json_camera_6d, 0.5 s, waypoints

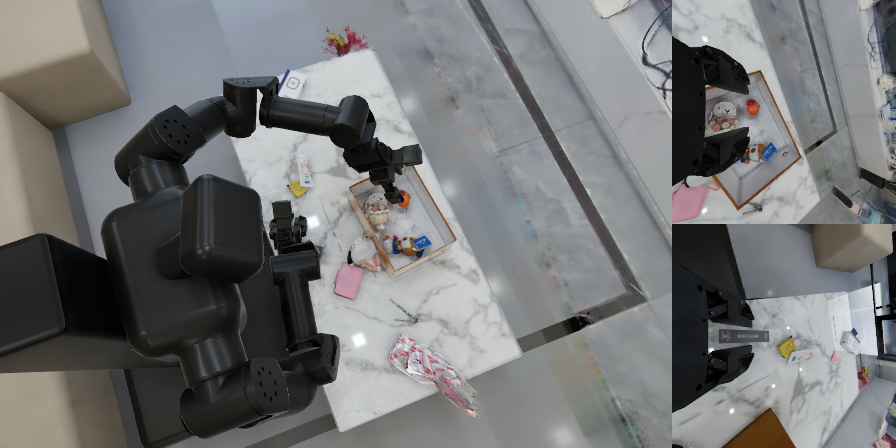R -146 -12 1476, -6 -37 93, 100 -9 3, 36. L 189 -114 1373, 49 25 83, -1 96 -28, 63. Camera 1457, 0 -28 -96
{"right": {"position": [-0.146, -0.012, 1.476], "rotation": [-0.070, -0.923, -0.378, 0.996, -0.087, 0.029], "gripper": 0.036}, "left": {"position": [0.189, -0.114, 1.373], "rotation": [0.871, -0.128, -0.475, -0.011, 0.960, -0.280], "gripper": 0.063}}

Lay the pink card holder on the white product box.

{"right": {"position": [-0.138, -0.017, 1.408], "rotation": [-0.052, -0.925, -0.377, 0.998, -0.062, 0.014], "gripper": 0.037}, "left": {"position": [0.164, -0.073, 1.365], "rotation": [0.828, 0.145, -0.541, -0.329, 0.908, -0.260], "gripper": 0.082}}
